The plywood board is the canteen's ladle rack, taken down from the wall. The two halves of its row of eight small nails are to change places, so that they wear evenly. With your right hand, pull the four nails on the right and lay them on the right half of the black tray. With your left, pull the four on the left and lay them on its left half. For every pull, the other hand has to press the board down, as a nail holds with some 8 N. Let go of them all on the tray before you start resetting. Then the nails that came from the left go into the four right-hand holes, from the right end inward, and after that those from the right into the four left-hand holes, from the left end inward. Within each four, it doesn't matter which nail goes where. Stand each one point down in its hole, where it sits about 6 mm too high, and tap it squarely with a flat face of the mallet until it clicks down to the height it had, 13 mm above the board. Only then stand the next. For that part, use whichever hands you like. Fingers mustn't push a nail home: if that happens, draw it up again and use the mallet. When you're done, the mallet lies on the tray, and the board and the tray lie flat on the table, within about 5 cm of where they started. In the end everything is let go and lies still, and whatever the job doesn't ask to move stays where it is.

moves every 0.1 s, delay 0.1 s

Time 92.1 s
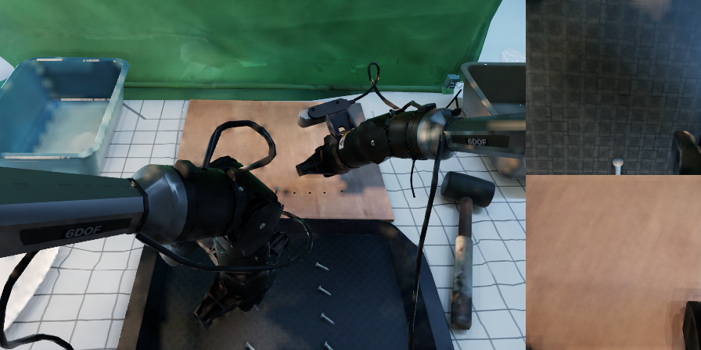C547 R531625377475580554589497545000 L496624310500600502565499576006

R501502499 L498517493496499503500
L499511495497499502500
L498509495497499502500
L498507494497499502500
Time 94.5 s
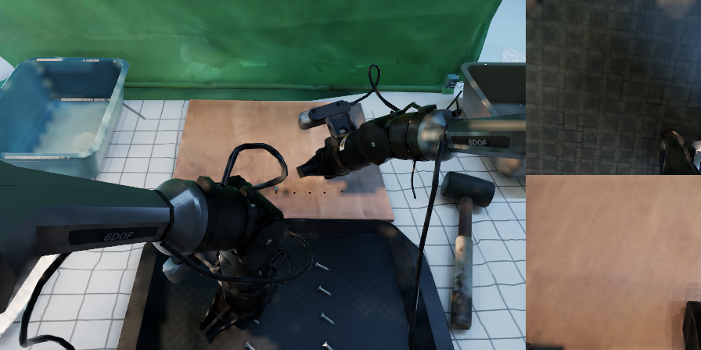C547 R531625376475581554589498545000 L495630308496600497563505577018

L501496502
L501490503
L501484503
L501475512505507495500
L501470521509514492500
L500474541518528489500
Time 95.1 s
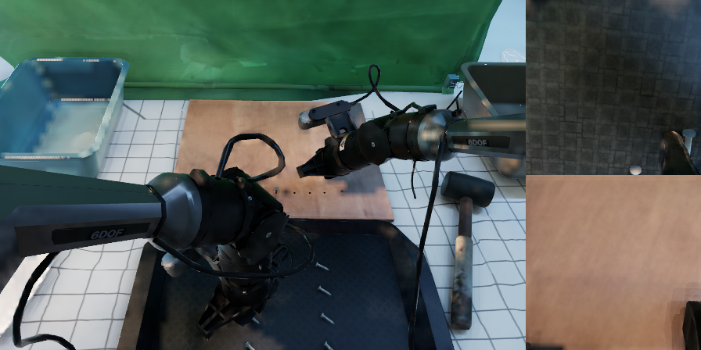C547 R531625376475581554589498545000 L495626309498600498567503574018

L500480557526538487500
L500486569534547490500
L499488573540551494500
L499487574544551502500
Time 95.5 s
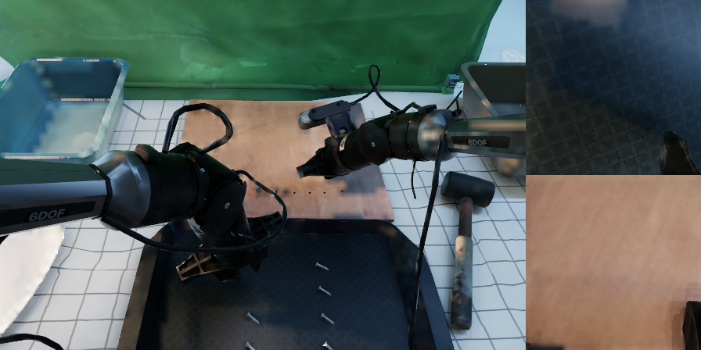C547 R531625376475581554589498545000 L494621325513597520590479539018

L499485575547550507500
L501488572546545513500
L500493569545541517500
L505503555533528513500
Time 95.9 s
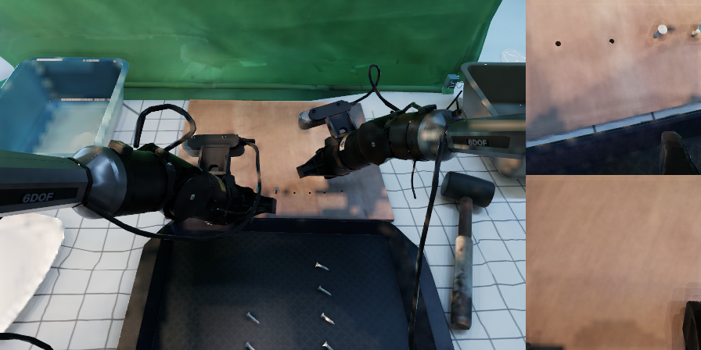C547 R531625376475581554589498545000 L494618348526581552596484477018

L511509545523519510500
L516512534514510504500
L516513528508504501500
L512510522505500498500
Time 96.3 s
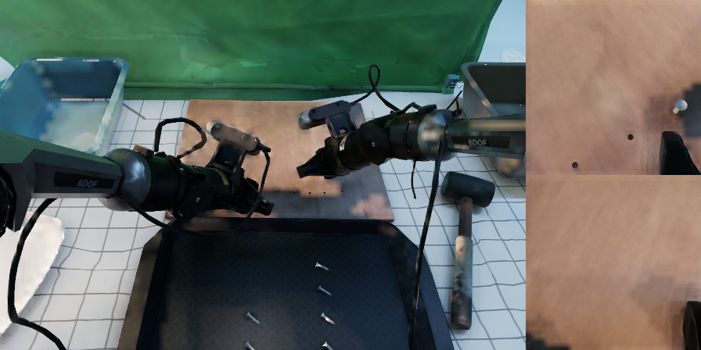C547 R531625376475581554589498545000 L496623361530572562588503453018

L511507518504500498500
L509503513503500498500
L508500511503500498500
L506497508503500498500
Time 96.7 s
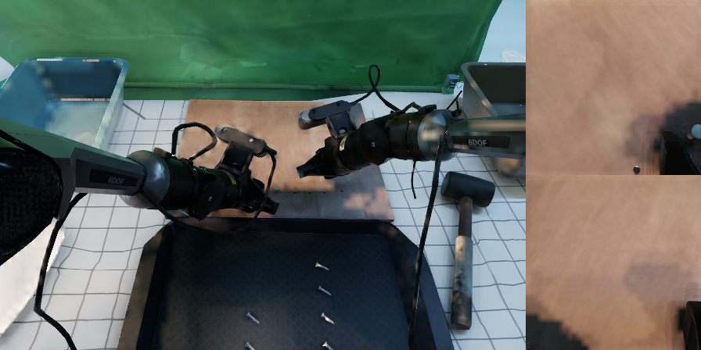C547 R531625376475581554589498545000 L498628365530572563588503453018

L505495506503500498500
L504495505503500498500
L504495506503500498500
L504494506503500498500
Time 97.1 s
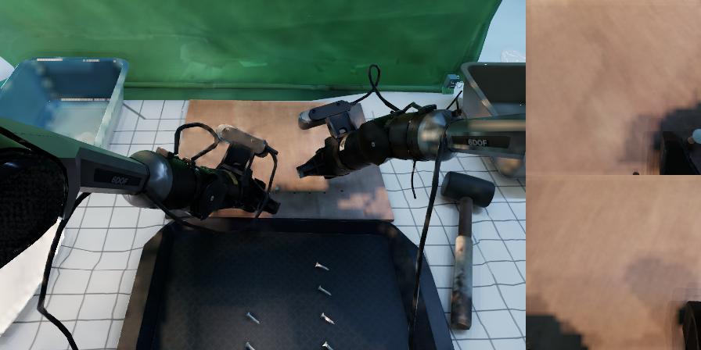C547 R531625376475581554589498545000 L499628365530572563588503453018

L503495505503500498500
L502497503
hold
hold
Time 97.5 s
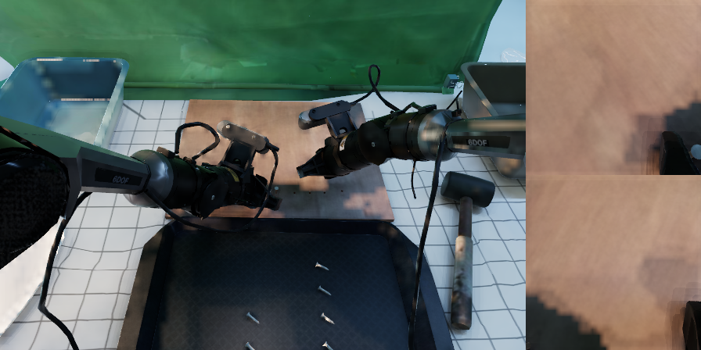C547 R531625376475581554589498545000 L500627366532569565588503453018

hold
hold
R501504499500500500490 L500500499500500500482
R501508499 L500500499500500500482
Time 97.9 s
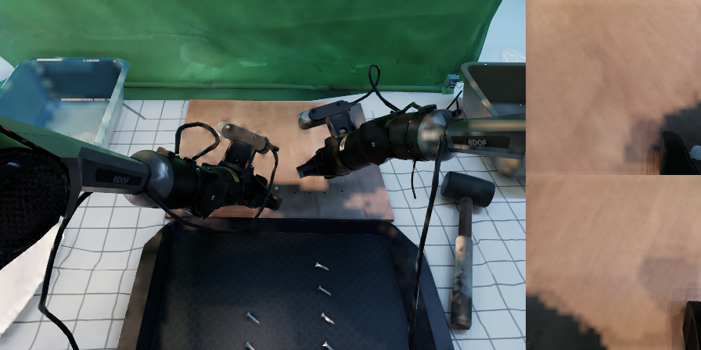C547 R531625376475581554589498545000 L500627366532569565588503453013

R502518496 L500500500500500500494
R504527492 L499500500500500500495
R505529490 L500497501500500500495
R505528489 L501494503
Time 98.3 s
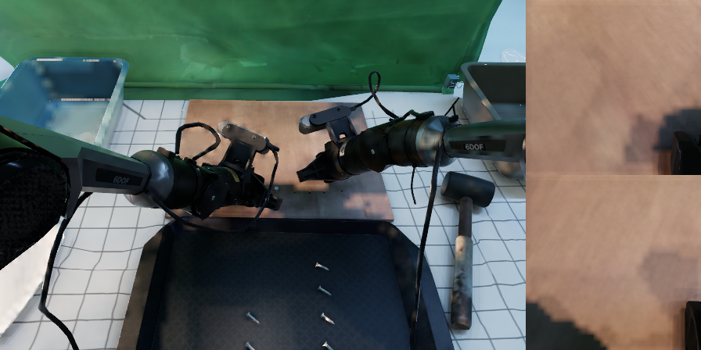C547 R531628376474579556590498545000 L500627366532569565588503453006

R506528488497500498500 L504486507
R506527487495500497500 L506478510
R506527486493500497500 L507469512
R506527486493500497500 L508460513
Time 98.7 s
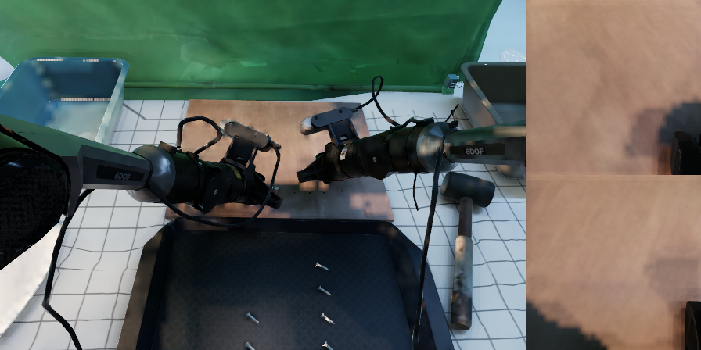C547 R531628377473576559590498544000 L500627367530572562588503453006

R506527485493499496500 L507457512504500497495
R506527485493499496500 L507455511506500496495
R506528485493500496500 L503457504507500496495
R506528485493500496500 L498457497508499495495
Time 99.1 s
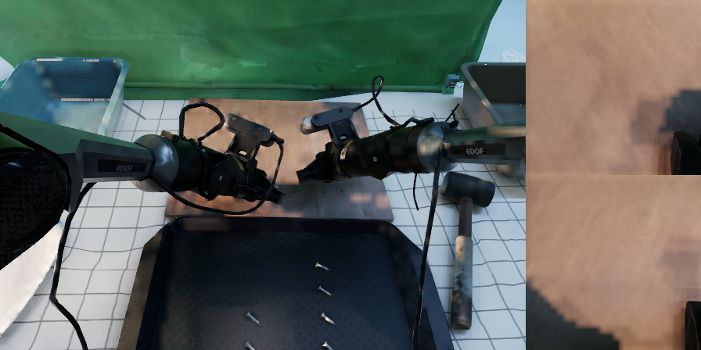C547 R531627377473576560590498544000 L500626367528576559588504453006

R505519488492500496500 L491460485507499495495
R503507493493499496500 L484474473505500497495
R501496496493499496500 L483493471
R500488498494499497500 L487498477
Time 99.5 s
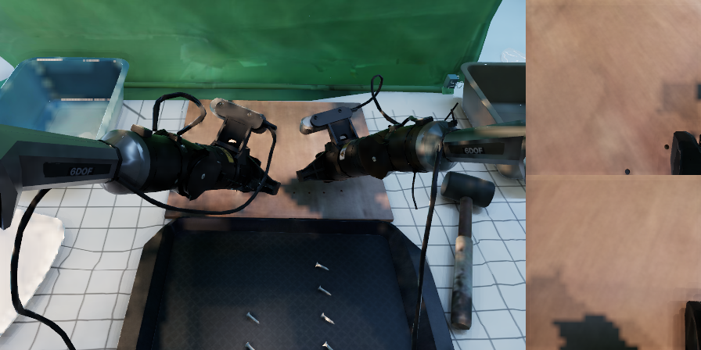C547 R531628377474577558590498544000 L497615362531570564588503453006

R500489499496500499500 L493496488
R499490500 L497494495
R499490502 L499494498
R499490502 L500494499
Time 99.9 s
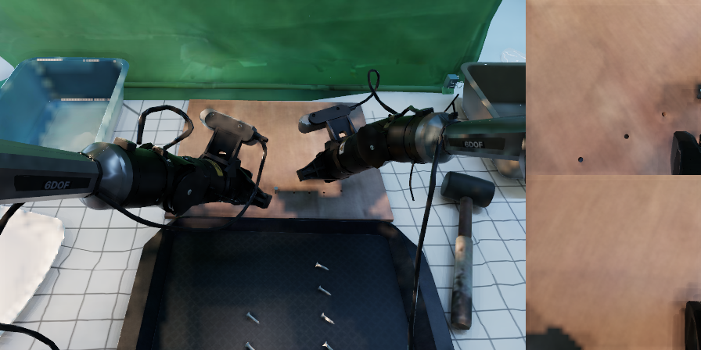C547 R531628376476582553590498544000 L495615358531570564588503453006

R499490502 L500495499
R499490502 L500495499
R499491503 L500496499
R498492503 L500498499
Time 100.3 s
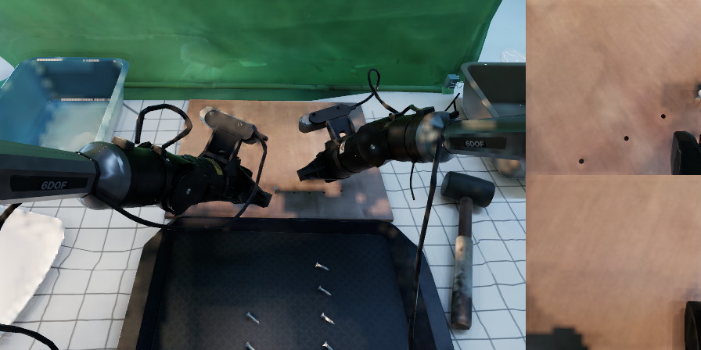C547 R532627376476582552590498544000 L495614358532570564588503453006

R499494503
R499496502
R499498502
R499499501
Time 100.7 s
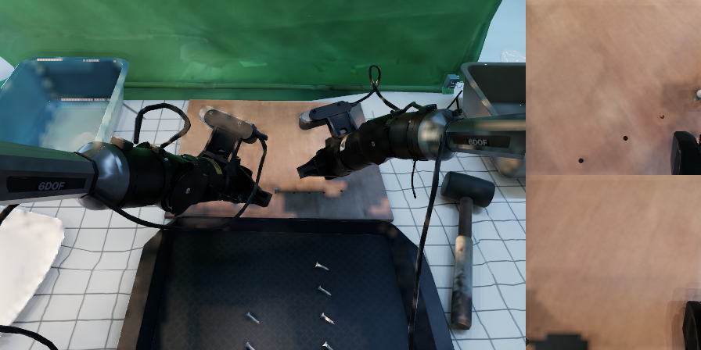C547 R531626376476581553590498544000 L495614358532569565588503453006

R500499501
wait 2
R504500501501500500509 L500501494495495497509
R508500501501501500500 L500502488490491494500
R516501500500503500500 L500506474477480489500
